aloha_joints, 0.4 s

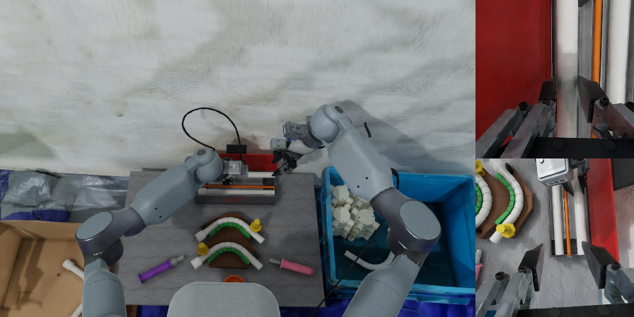R joints 23 54 -59 61 25 -20 -76, 604 -150 397, 0 41 -91, 100 0 0, 44. L joints 1 -71 44 -65 3 33 48, 651 -28 262, 36 -32 -88, -92 0 -38, 22. Camera -16 -6 1555, 49 -2 -87, 0 -100 2
[0.018, -1.246, 0.766, -1.128, 0.049, 0.569, 0.829, 0.21, 0.399, 0.939, -1.028, 1.064, 0.429, -0.350, -1.325, 0.44]

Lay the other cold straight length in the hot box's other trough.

[0.057, -1.273, 0.774, -1.066, 0.057, 0.536, 0.787, 0.00, 0.399, 0.938, -1.028, 1.064, 0.429, -0.350, -1.325, 0.44]
